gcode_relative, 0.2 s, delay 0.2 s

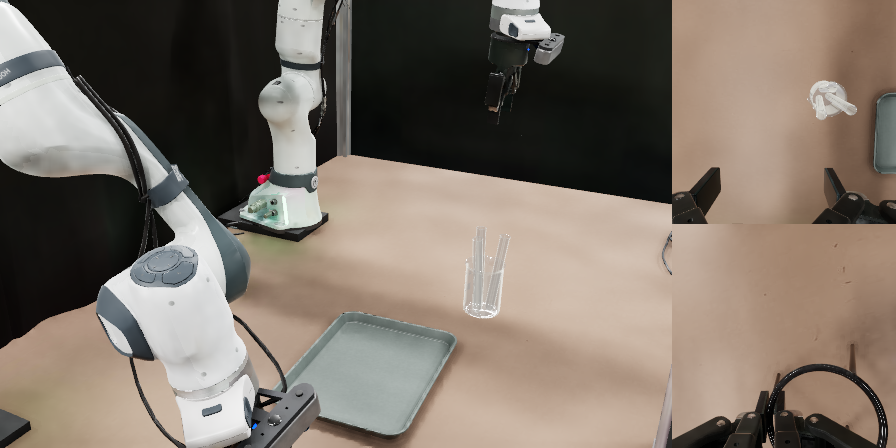R 563 -471 114, 20 18 -96, -17 -96 -22, 9. L 560 412 397, -7 6 -100, 0 -100 -6, 88. Camera 954 -1038 767, -43 82 -38, 88 47 0

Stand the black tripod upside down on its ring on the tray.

T1 G91 G1 X0.5 Y0.1 Z16.1 A0.0 B0.0 C0.0 S0.0
